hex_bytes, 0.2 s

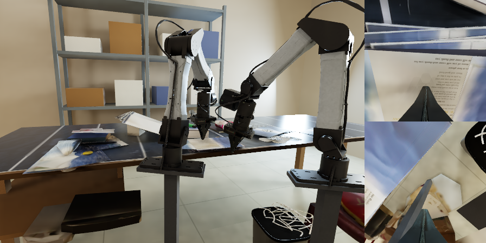R 198 248 750, -19 97 16, 82 24 -52, 0. L 93 234 879, 0 100 -1, 95 1 32, 0. Camera 275, 0 19 98, 100 -1 0

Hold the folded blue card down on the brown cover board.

7F77FD814800800800FFF7FA7FC805800800800FFF
